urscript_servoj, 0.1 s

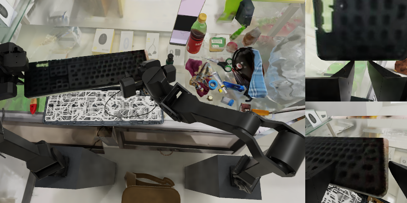R joints 55 99 54 16 18 22, 321 49 123, 73 50 -46, 47 -86 -20, 86. L joints 31 99 82 -75 7 106, 269 448 111, 2 -13 -99, -97 -25 1, 21. Camera -26 -10 785, 34 1 -94, 5 -100 1
servoj([0.9532, 1.7218, 0.9343, 0.2872, 0.3085, 0.3914]) # right
rq_move(0) # right
servoj([0.5371, 1.7319, 1.4255, -1.3139, 0.1160, 1.8561]) # left
rq_move(193) # left

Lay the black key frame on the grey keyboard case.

servoj([0.9802, 1.7023, 0.8997, 0.3201, 0.2994, 0.3932]) # right
rq_move(1) # right
servoj([0.5229, 1.7111, 1.3901, -1.2992, 0.1332, 1.8580]) # left
rq_move(194) # left
